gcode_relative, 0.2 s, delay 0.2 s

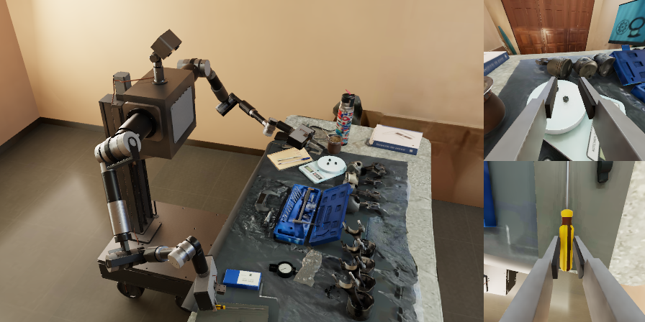R 515 -663 77, 17 5 -98, 23 -97 -1, 13. L 735 356 113, 93 -29 -24, -29 -96 0, 25. Base. Head 0 43. Camera 861 -1538 1304, -23 79 -56, 96 27 0

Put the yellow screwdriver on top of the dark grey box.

T1 G91 G1 X-0.2 Y-0.5 Z0.1 A0.0 B0.0 C0.0 S5.7
T2 G91 G1 X0.0 Y0.0 Z0.0 A0.0 B0.0 C0.0 S24.7
